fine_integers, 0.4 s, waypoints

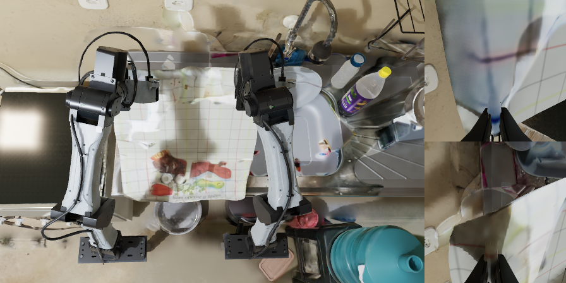R 405 -154 358, 60 1 -80, -80 1 -60, 9. L 402 165 359, 60 3 -80, -80 0 -60, 9. Camera 0 -4 1148, 30 -7 -95, -2 -100 7
40522,-15395,35790,-18461,18539,-6002,863,40209,16464,35859,-18472,18348,-5839,852

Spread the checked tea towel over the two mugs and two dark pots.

47876,-15234,31334,-18527,18433,-6312,0,47829,16105,31251,-18301,18427,-6138,0
